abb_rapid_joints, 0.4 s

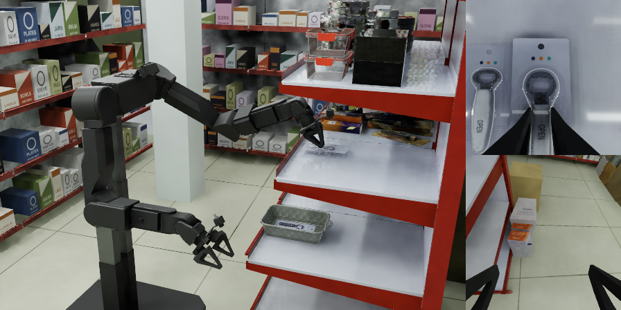R joints -5 8 -1 -86 1 1 34, 604 -273 -215, 84 -10 -54, -2 -99 15, 99. L joints 60 -12 -21 58 20 13 -81, 799 231 35, 55 3 -83, 3 -100 -1, 22. Torso joints 14. Base. Camera 1095 -1515 625, -33 88 -34, 94 35 0
T_ROB_R: MoveAbsJ [-5.2,7.9,-0.9,-85.7,0.8,0.6,33.8], vmax, fine, tool0;
T_ROB_R: g_MoveTo 99.1;
T_ROB_L: MoveAbsJ [60.0,-11.9,-21.1,58.0,20.3,12.5,-80.6], vmax, fine, tool0;
T_ROB_L: g_MoveTo 21.5;
Set_torso [13.9];
Set_base [0.0,0.0,0.0];

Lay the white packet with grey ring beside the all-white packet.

T_ROB_L: MoveAbsJ [59.2,-11.8,-21.1,57.2,20.4,12.2,-79.5], vmax, fine, tool0;
T_ROB_L: g_MoveTo 10.2;
